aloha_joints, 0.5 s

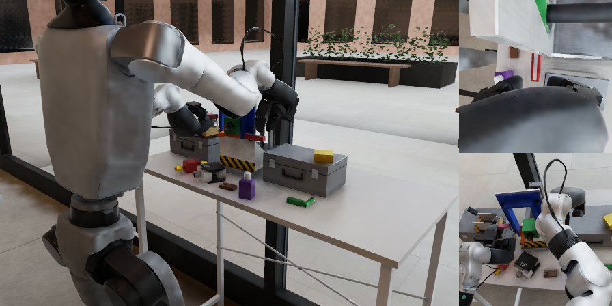R joints -63 -21 44 28 -45 47 45, 392 -81 145, -20 23 -95, 98 11 -18, 31, tips -25 67 129, -26 107 126, -56 47 56. L joints -21 -1 -7 -5 -101 -12 83, 369 106 154, 100 6 6, 6 -1 -100, 9, tips 9 71 122, 6 83 127, 44 34 51. Camera -389 -638 381, 72 62 -30, 65 -76 0
[-0.365, -0.026, -0.126, -0.082, -1.770, -0.201, 1.442, 0.09, 0.009, 0.071, 0.122, 0.006, 0.083, 0.127, 0.044, 0.034, 0.051, -1.095, -0.368, 0.768, 0.480, -0.785, 0.819, 0.783, 0.33, -0.025, 0.067, 0.129, -0.026, 0.107, 0.126, -0.056, 0.047, 0.056]

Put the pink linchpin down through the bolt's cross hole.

[-0.385, -0.064, -0.153, -0.072, -1.763, -0.264, 1.430, 0.00, 0.009, 0.070, 0.122, 0.006, 0.083, 0.127, 0.044, 0.034, 0.051, -1.094, -0.366, 0.766, 0.480, -0.788, 0.818, 0.784, 0.30, -0.025, 0.067, 0.129, -0.027, 0.107, 0.126, -0.056, 0.047, 0.056]
